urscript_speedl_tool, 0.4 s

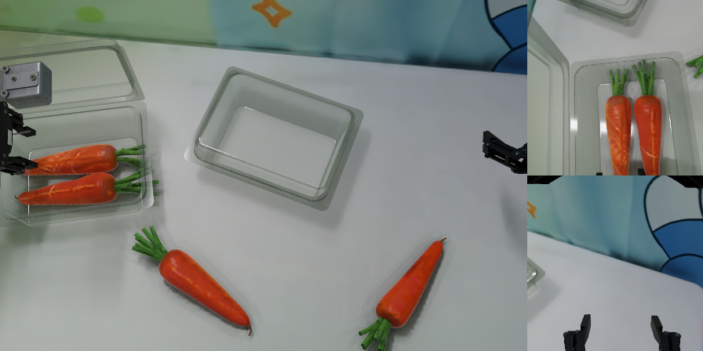R 328 692 353, -23 59 77, 96 4 26, 70. L -327 745 360, 31 94 15, 11 13 -99, 41. Camera 836, 0 92 39, 100 0 0

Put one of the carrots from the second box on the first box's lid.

speedl(in_tool([0.000, 0.000, 0.000, 0.00, 0.00, 0.00]), a=5) # right
rq_move(0) # right
speedl(in_tool([-0.011, 0.000, 0.097, -0.02, 0.02, 0.01]), a=5) # left
rq_move(105) # left
